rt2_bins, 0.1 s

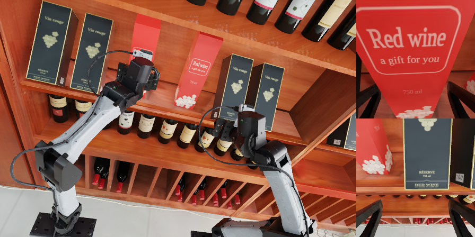R 268 -202 801, 90 1 -43, 1 -100 1, 97. L 418 152 835, 98 0 -22, 0 -100 -1, 97. Camera -303 130 1324, 71 -18 -68, 2 -96 27

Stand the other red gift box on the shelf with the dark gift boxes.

0 128 128 128 128 128 128 1 122 128 128 128 128 128 1
